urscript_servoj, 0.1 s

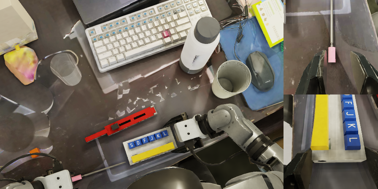R joints -3 -40 22 -7 2 0 63, 158 -73 18, -2 79 -61, 100 2 -1, 64. L joints 23 72 4 -6 -15 -15 -68, 127 207 44, -3 -64 -77, -100 0 4, 31. Camera 108 26 984, 19 -6 -98, -30 -95 0
servoj([-0.0564, -0.7041, 0.3873, -0.1283, 0.0315, -0.0080, 1.0955]) # right
rq_move(50) # right
servoj([0.3957, 1.2535, 0.0700, -0.1070, -0.2635, -0.2657, -1.1829]) # left
rq_move(155) # left

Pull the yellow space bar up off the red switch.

rq_move(84) # right
servoj([0.3963, 1.2487, 0.0762, -0.3247, -0.3205, -0.0987, -1.1150]) # left
rq_move(154) # left
